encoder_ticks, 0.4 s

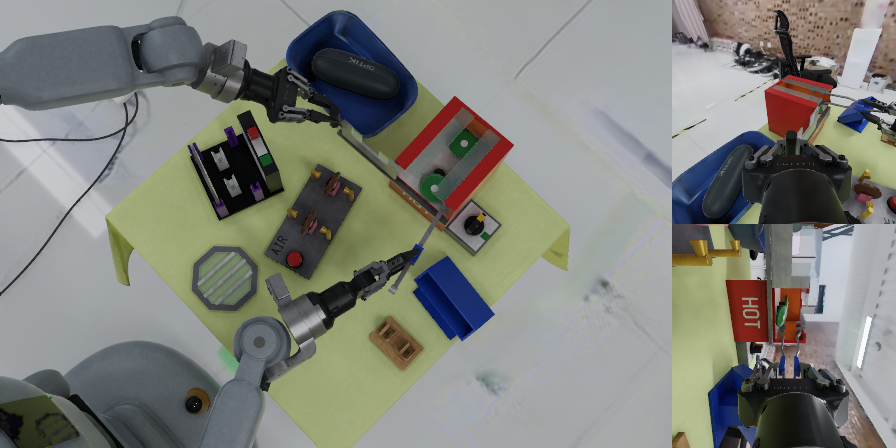R joints -63 85 0 86 -84 -41 0, 623 -143 127, 98 -22 -4, 4 1 100, 33. L joints -2 -41 55 -73 -66 16 26, 688 114 181, 52 -67 -53, -79 -61 0, 19. Camera 361 -228 1448, 15 16 -98, 72 -69 0
1330,3016,2051,3031,1088,1585,2049,33,2030,1584,2676,1219,1295,2229,2343,19

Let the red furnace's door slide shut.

1279,3024,2080,3068,1054,1607,2048,23,2030,1584,2676,1219,1295,2229,2343,13
